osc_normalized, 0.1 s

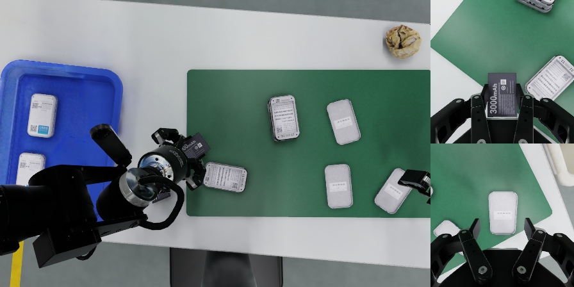R 231 -405 74, 0 0 -100, -53 -85 0, 74. L 301 86 57, 26 -30 -92, -78 -62 -2, 47. Camera 307 31 695, 1 1 -100, 4 -100 -1

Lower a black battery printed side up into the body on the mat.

[0.000, 0.000, 0.000, 0.000, 0.000, 0.000, -0.70, -0.037, -0.046, 0.003, 0.000, 0.000, -0.112, 0.08]
